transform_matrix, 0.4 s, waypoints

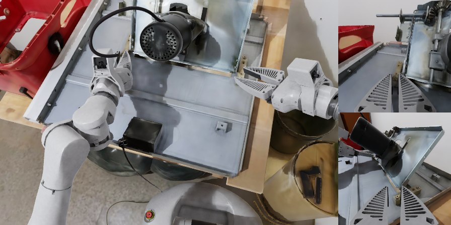R 658 -54 203, 51 75 -42, 83 -56 0, 32. L 704 318 189, 89 15 -43, 16 -99 -1, 15. Camera 230 29 827, 42 15 -90, 17 -98 -9
right matrix: 0.237 0.829 0.506 0.658 0.351 -0.559 0.751 -0.054 0.906 0.000 -0.424 0.203; gripper: 0.032
left matrix: 0.425 0.162 0.890 0.704 0.064 -0.987 0.149 0.318 0.903 -0.006 -0.430 0.189; gripper: 0.015

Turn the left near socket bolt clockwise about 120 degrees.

right matrix: 0.238 0.829 0.507 0.658 0.351 -0.560 0.751 -0.054 0.906 0.000 -0.424 0.203; gripper: 0.034
left matrix: 0.430 0.161 0.889 0.708 0.066 -0.987 0.147 0.318 0.901 -0.005 -0.434 0.186; gripper: 0.016
